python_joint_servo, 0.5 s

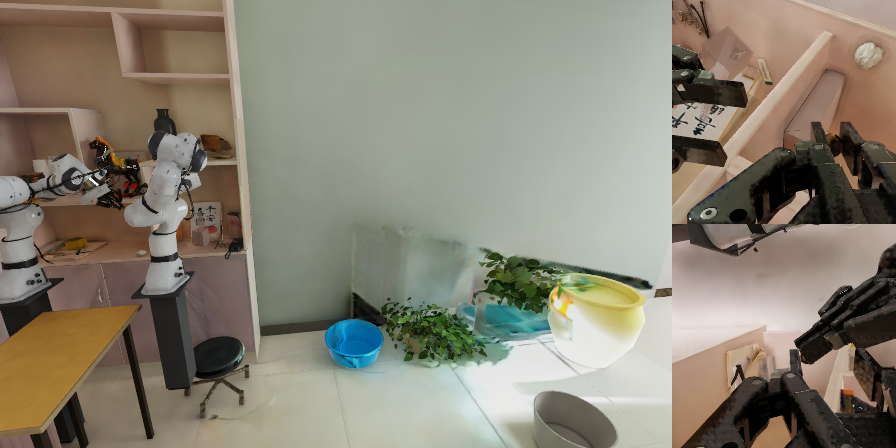R joints 40 -45 -42 -164 49 113 -24, 268 -85 339, -19 94 -30, 6 31 95, 45. L joints 0 -79 -59 -165 -74 128 -26, 268 -13 311, 51 -34 -79, -15 87 -47, 17. Camera -1484 -930 711, 95 -12 -29, -12 -99 0
right.servo_j([0.703, -0.782, -0.741, -2.868, 0.850, 1.978, -0.425])
right.gripper.move(0.045)
left.servo_j([-0.001, -1.381, -1.025, -2.877, -1.287, 2.231, -0.446])
left.gripper.move(0.017)

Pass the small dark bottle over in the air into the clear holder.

right.servo_j([0.768, -0.695, -0.690, -2.832, 0.963, 1.971, -0.328])
right.gripper.move(0.044)
left.servo_j([-0.076, -1.415, -0.892, -2.891, -1.134, 2.153, -0.361])
left.gripper.move(0.000)
